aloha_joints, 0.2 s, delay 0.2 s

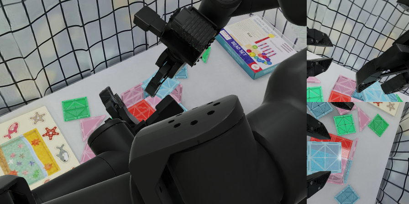R joints -68 -31 83 -101 -129 36 -71, 445 -15 128, 33 10 -94, 33 -94 1, 74. L joints -51 56 -98 -128 25 43 55, 459 125 156, 94 -22 -24, -32 -43 -84, 28. Camera -108 381 872, 53 -36 -77, -56 -83 0
[-0.886, 0.976, -1.703, -2.229, 0.431, 0.752, 0.960, 0.26, -1.181, -0.537, 1.441, -1.756, -2.248, 0.626, -1.235, 0.68]

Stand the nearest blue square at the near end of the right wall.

[-0.879, 0.795, -1.804, -2.186, 0.294, 0.964, 1.056, 0.28, -1.188, -0.437, 1.393, -1.634, -2.326, 0.464, -1.364, 0.59]
